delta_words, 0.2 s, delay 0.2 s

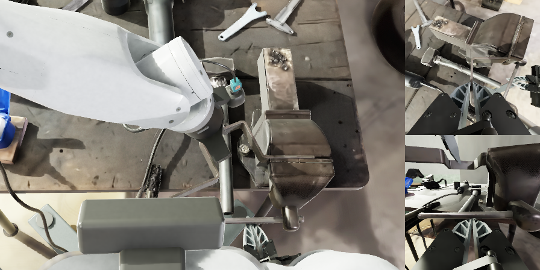R 184 812 179, -21 16 96, 98 0 21, 0. L 104 693 303, 38 91 18, 44 0 -90, 5. Camera 847, 11 91 39, 99 -12 0

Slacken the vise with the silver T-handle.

R right 10 up 74 away 3 tipaway 1 L right 0 close 5
